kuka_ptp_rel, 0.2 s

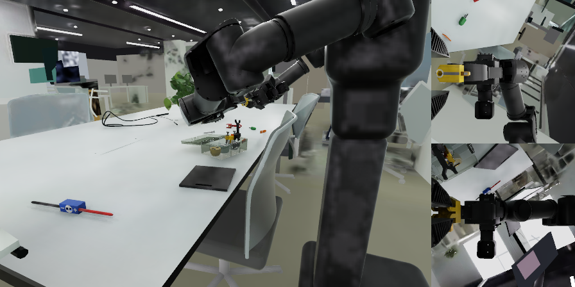R joints -71 -72 105 -86 14 -62 -26, 372 -179 189, 25 97 -1, 48 -12 87, 13. L joints -70 34 -96 -88 88 3 -49, 385 -115 188, -25 -97 -1, -84 22 50, 39. Camera 89 833 297, 38 -89 -28, -92 -39 -1

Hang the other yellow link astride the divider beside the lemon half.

R: PTP_REL {A1 0.02, A2 -0.49, A3 0.02, A4 -0.69, A5 -0.82, A6 0.46, A7 0.74}
R: GRIP(0.4)
L: PTP_REL {A1 0.04, A2 -0.15, A3 0.07, A4 0.14, A5 0.05, A6 -0.08, A7 -0.03}
L: GRIP(40.3)
